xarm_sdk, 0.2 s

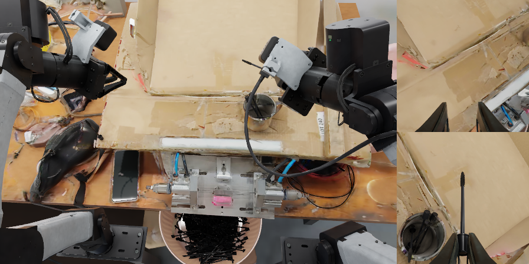R 292 -116 349, 69 43 -58, 72 -46 52, 10. L 285 213 336, 50 -48 -72, -55 -82 16, 25. Camera -81 -4 778, 48 7 -87, 7 -100 -4
right.set_servo_cartesian([292.3, -116.0, 349.0, 138.0, -38.8, 87.0])
right.set_gripper_position(87)
left.set_servo_cartesian([284.7, 212.8, 335.8, 167.5, -42.6, -25.4])
left.set_gripper_position(220)

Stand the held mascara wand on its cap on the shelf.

right.set_servo_cartesian([294.6, -106.6, 337.9, 132.4, -44.6, 104.3])
right.set_gripper_position(42)
left.set_servo_cartesian([295.2, 167.4, 352.0, 154.5, -48.0, -22.7])
left.set_gripper_position(226)
